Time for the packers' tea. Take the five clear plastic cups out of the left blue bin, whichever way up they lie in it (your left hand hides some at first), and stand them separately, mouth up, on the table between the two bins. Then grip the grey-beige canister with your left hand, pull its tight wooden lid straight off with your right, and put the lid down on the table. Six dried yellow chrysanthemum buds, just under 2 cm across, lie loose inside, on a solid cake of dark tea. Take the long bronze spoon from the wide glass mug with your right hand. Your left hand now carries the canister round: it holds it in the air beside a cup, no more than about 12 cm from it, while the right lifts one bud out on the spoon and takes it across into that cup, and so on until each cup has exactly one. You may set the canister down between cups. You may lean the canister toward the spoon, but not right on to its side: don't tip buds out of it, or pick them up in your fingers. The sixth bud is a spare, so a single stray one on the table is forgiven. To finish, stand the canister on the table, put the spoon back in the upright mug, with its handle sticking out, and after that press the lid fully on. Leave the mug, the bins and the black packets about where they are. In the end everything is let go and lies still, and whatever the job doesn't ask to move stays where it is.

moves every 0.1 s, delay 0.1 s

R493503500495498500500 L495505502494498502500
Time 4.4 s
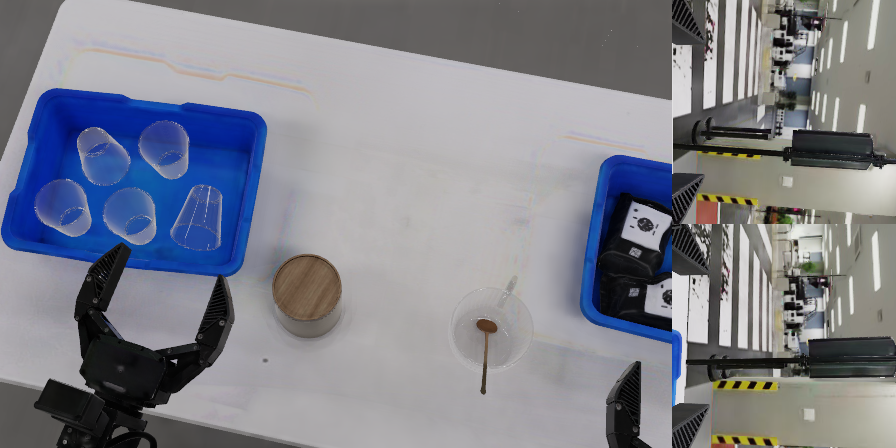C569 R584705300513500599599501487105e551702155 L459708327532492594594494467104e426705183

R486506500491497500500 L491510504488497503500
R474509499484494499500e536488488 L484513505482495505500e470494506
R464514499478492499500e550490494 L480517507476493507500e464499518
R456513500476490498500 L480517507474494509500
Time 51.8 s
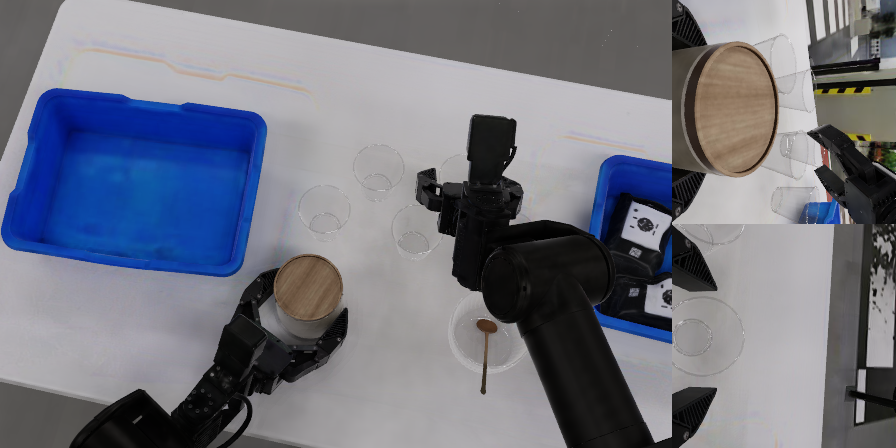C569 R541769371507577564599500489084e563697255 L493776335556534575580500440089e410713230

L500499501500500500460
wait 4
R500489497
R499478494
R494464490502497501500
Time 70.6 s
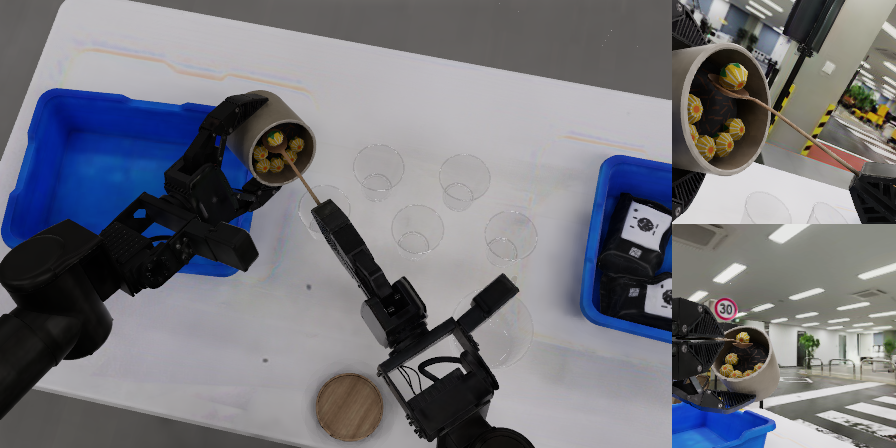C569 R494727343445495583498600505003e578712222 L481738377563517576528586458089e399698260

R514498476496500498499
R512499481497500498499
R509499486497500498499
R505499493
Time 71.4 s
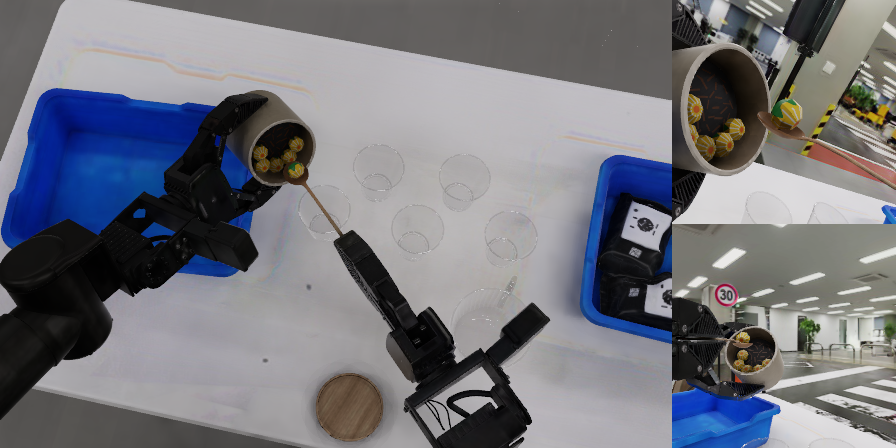C569 R500726334444502583502600499003e586710214 L481738377563517576528586458089e399698260

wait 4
R504508501499500500499
R507515501498500499499
R513527502496500497499
R516534503494500497499
R516535504492500495499
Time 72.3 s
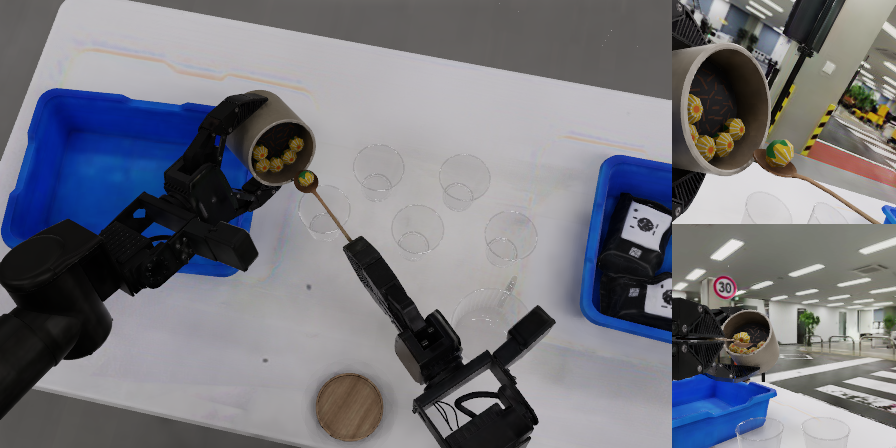C569 R503734334445507583504600495003e587709214 L481738377563517576528586458089e399698260

R513532505491500494499
R505524508487500492499
R500520509484500490499
R494509511483500490499e493501518
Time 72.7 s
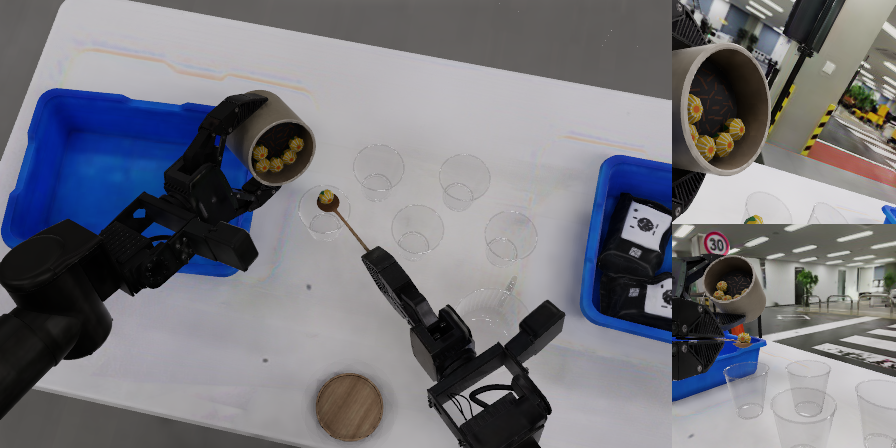C569 R508747337447527580515596477003e588708217 L481738377563517576528586458089e399698260

R491507512482500489499e488501523
R490501514482499490499
R492498514482499489499
R492496514483500489499
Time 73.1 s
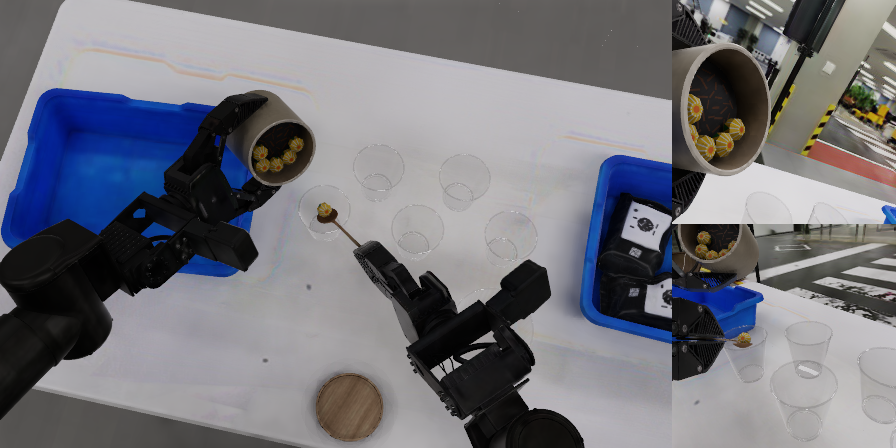C569 R506752340455557568531582452003e583707226 L481738377563517576528586458089e399698260

R490494514483500489499
R490493514484499490499
R491491516486499491499
R493493513489500493499
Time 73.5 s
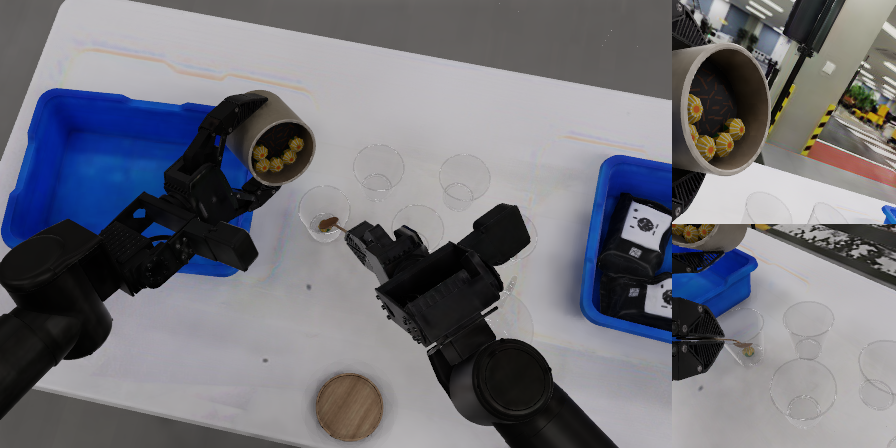C569 R503752344466579551544561434003e576704241 L481738377563517576528586458089e399698260

R493494510492500495499
R496497505496500497499
R498498503
R502493496502500501499 L506499504
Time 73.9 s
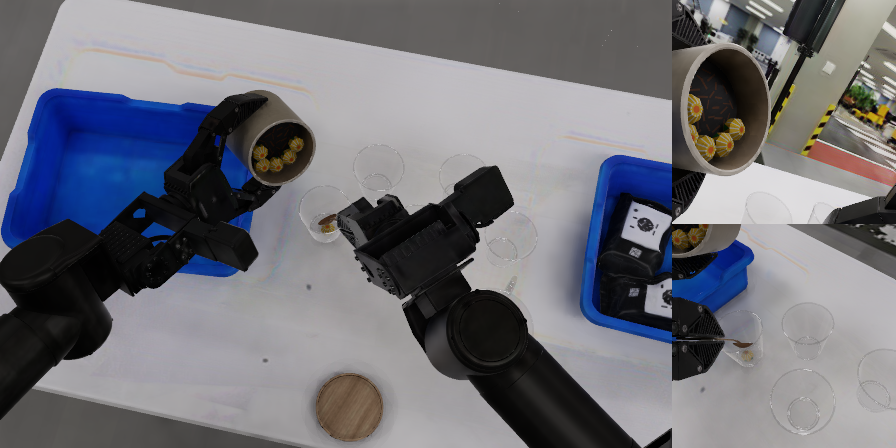C569 R501750347471586543547552429003e571700250 L481737377563517576528586458089e399698261

R504486491503500502499 L512499509
R510474487506500504499e524501485 L521500515
R513465485508500505499e529501480 L526502518
R519460492510499506499 L526509519
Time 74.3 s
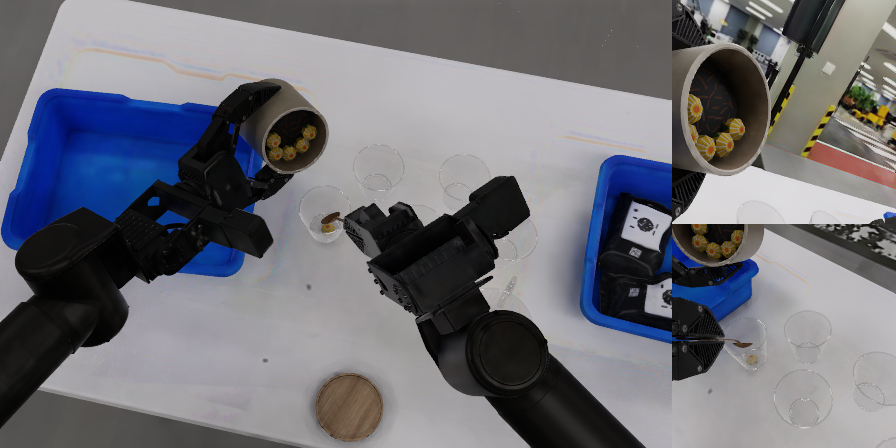C569 R504742344468582548545558432003e576700246 L486737381563517576528587458089e405699264

R521459500511499507499 L524517517
R528465514508500504499 L520525516
R529472521505500502499 L519527515
R518482527 L515523512
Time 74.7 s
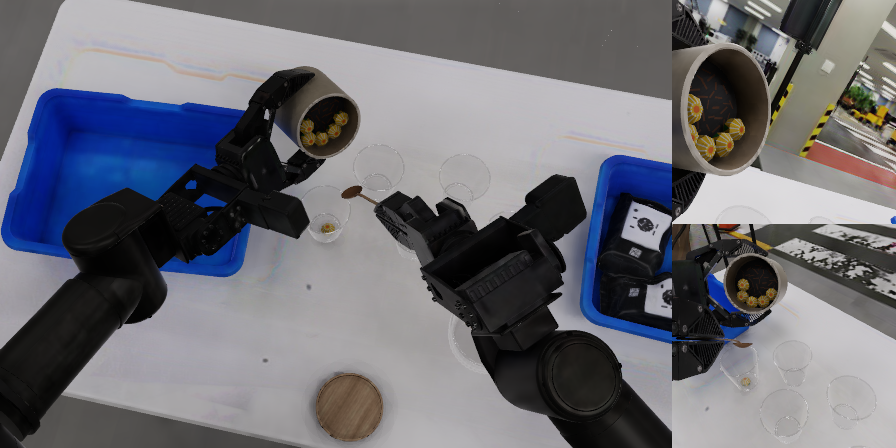C569 R512728345461573557541569440003e586698241 L496744389563516576528587458089e417701271

R507492527 L510518509
R494499520e486499515 L504510505
R492501514e486501511 L502504502
R495501507
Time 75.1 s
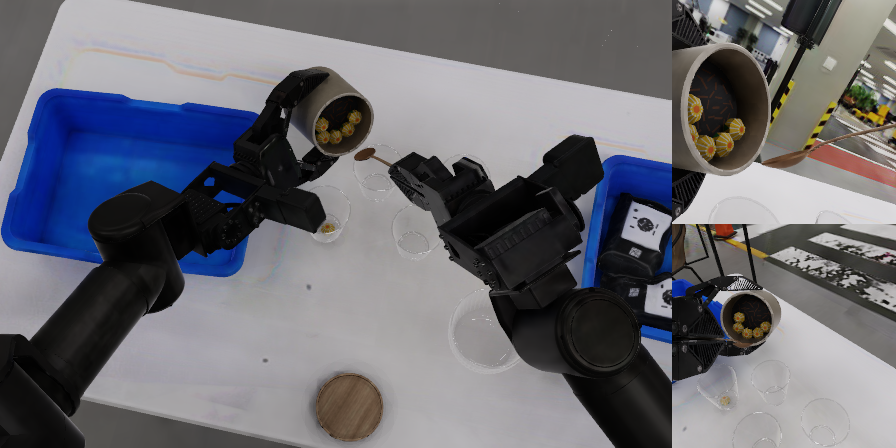C569 R515725355461572558540570441003e585696246 L499749392563517576528586458089e427700276

R498500503 L502500499
L502501499
L502501499
hold
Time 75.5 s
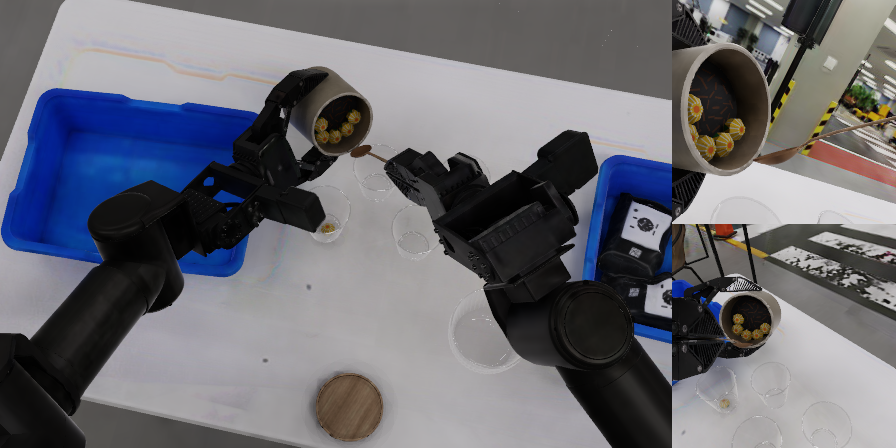C569 R514725356461572558540570440003e583696246 L499749392563517576528586458089e427700277

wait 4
R488498499505500503499
R477497499510500506499
R478504500506500505499
R487510505
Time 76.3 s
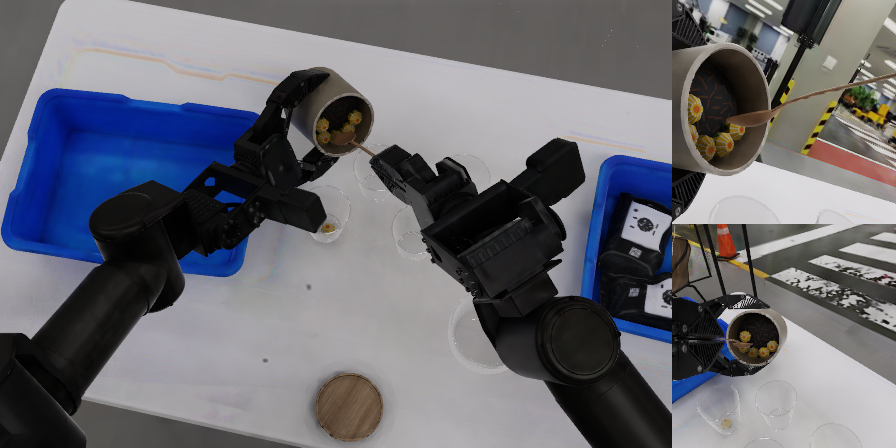C569 R509724356458564564536577447003e582698245 L499749392563517576527586458089e427700277

R494508509
R496506508
R496504507
R495502507501500500499
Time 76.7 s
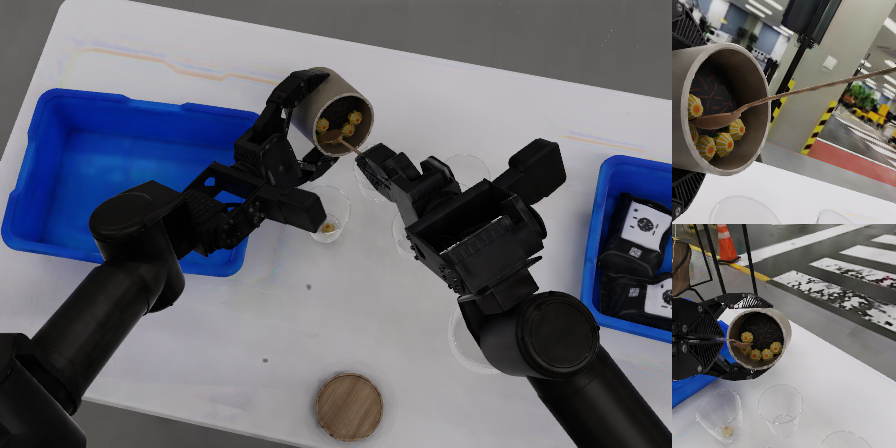C569 R506727359457564564535577447003e579699246 L499750392563517576527586458089e427700277

R495500506503500501499
R496499505504500502499
R504506501507500505499e510503489
R510512497510500507499e515507479
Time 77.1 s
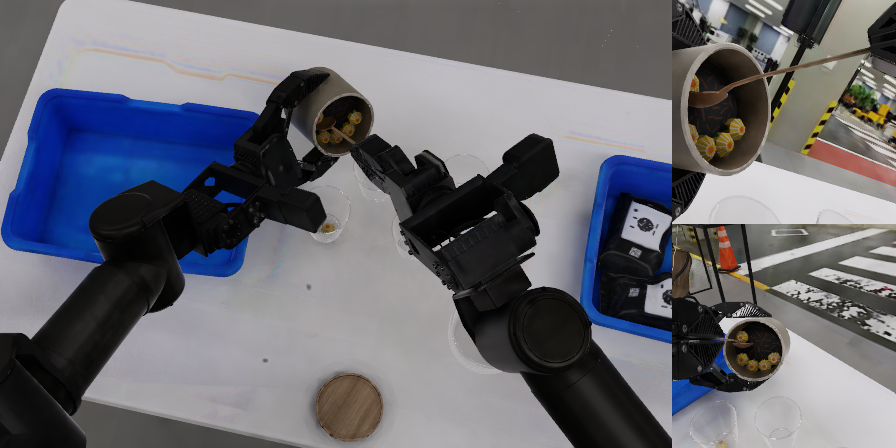C569 R504725362455558568532581452003e578700245 L499750392563517576527586458089e427700277

R515523491515500509499
R510524489521500513499
R510532488522500514499
R508534491521500514499
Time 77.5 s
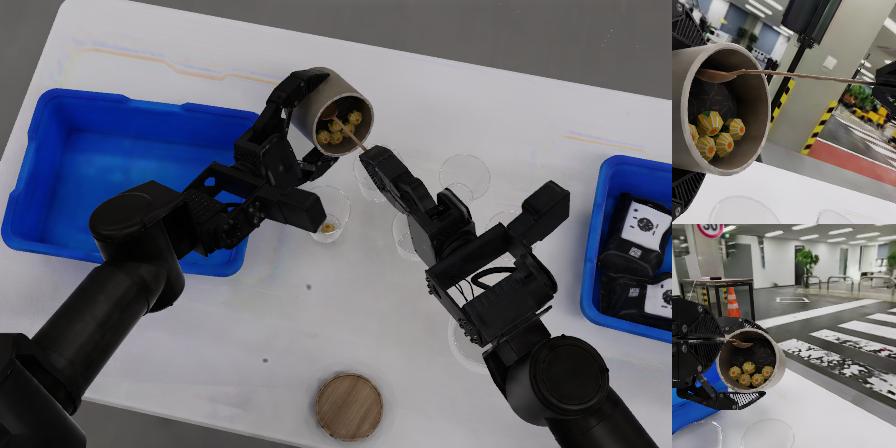C569 R507730361447528580517596477003e582704236 L499750392563517576527586458089e427700277

R505532495518500512499
R501529498516500511499
R500518502511501507499
R500512504506501503499
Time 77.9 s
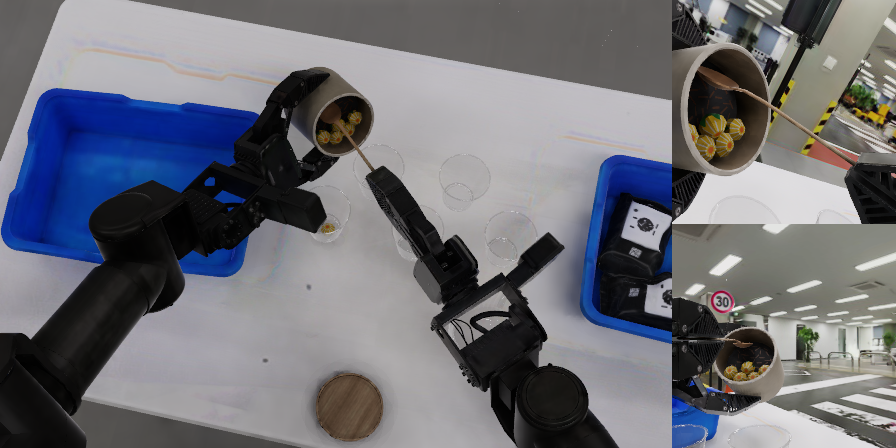C569 R509739359445496583498600504003e576708234 L499750392563517576527586458089e427700277

R501499501502500501499
R503497496
R509493488498500499499
R513495483496500498499
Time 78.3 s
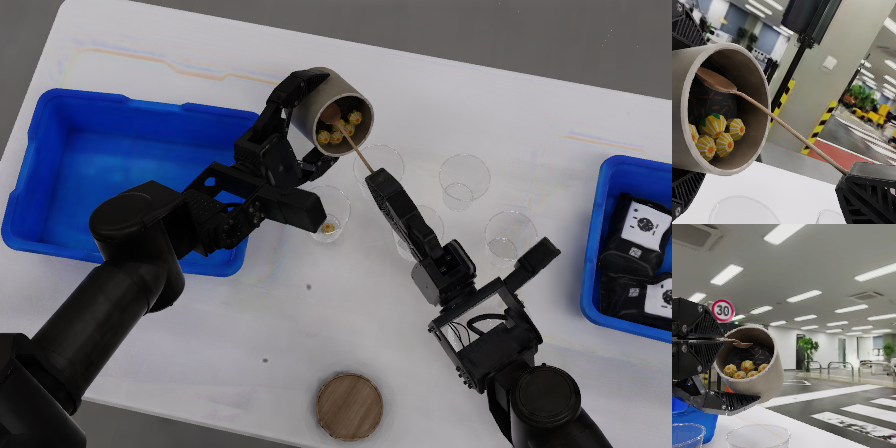C569 R509739359444493583497600506003e575708234 L499750392563517576527586458089e427700277

R515497478496500497499
R515498476496501497499
R512499480496501498499
R509498485
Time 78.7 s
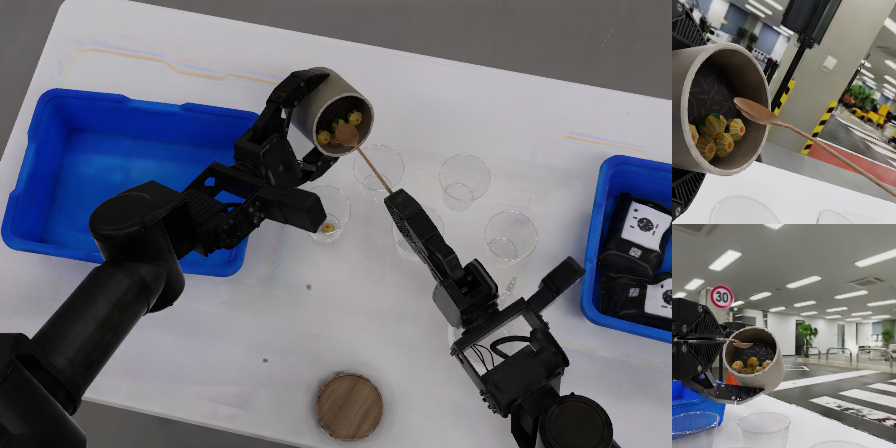C569 R515738351445500583501600501003e583708225 L499750392563517576527586458089e427700277

R505498493
R503501497
hold
hold
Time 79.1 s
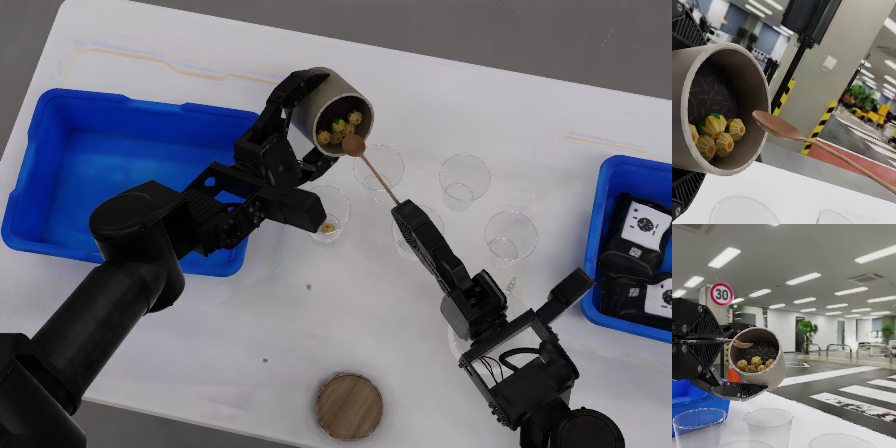C569 R517738348445501583501600500003e586707222 L499750392563517576527586458089e427700277

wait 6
R500498502496500498499
R499496503493500496499
R498487506488500493499
R497484508484500490499
R496476510484499489499
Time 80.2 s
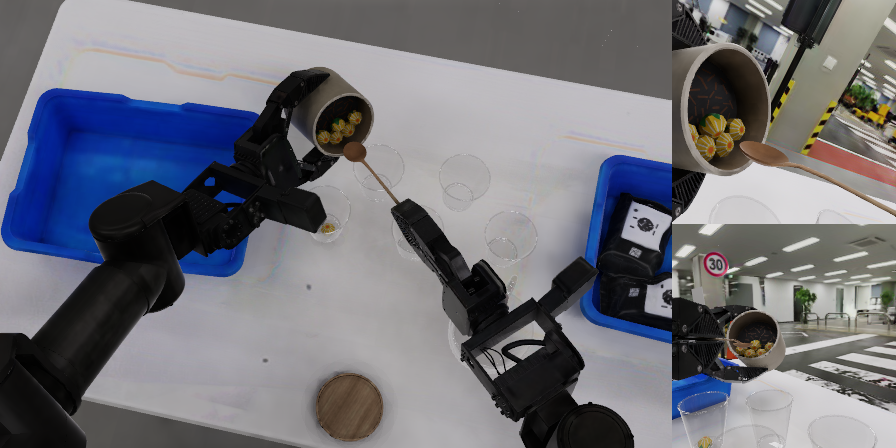C569 R516738349446520582511598483002e589706223 L499750392563517576527586458089e427700277

R496477510484499489499
R496477510484500490499
R495477511483500490499
R493477511483499490499
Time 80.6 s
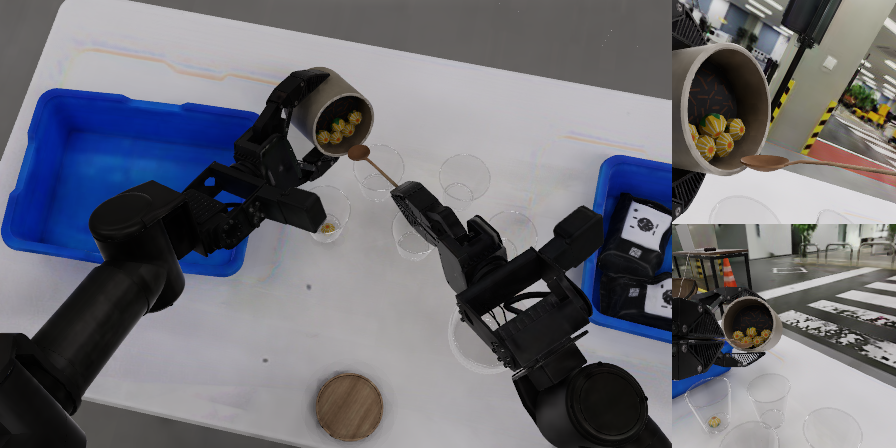C569 R516733352452550572527587458002e590701232 L499750392563517576527586458089e427700277

R494476512484499489499
R495482509488499492499
R496486508493500495499e487491523
R499495504496500497499e491497511
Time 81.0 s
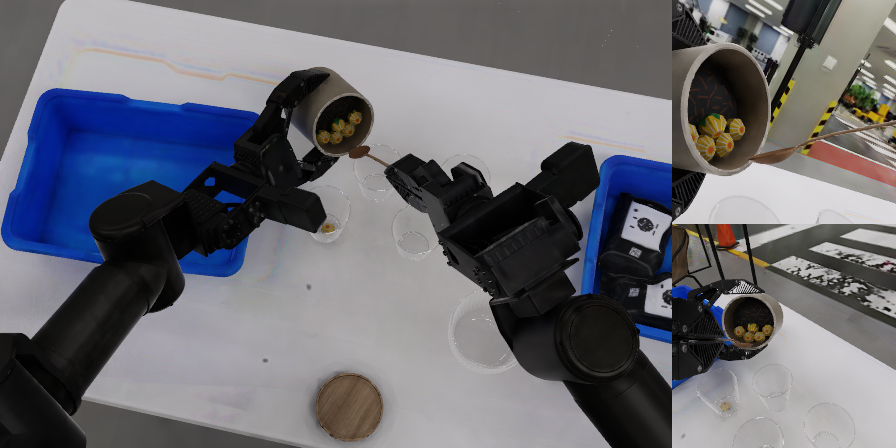C569 R514726355460570560538572442002e586696245 L499750392563517576527586458089e427700277

R498497503
R500499502
hold
hold
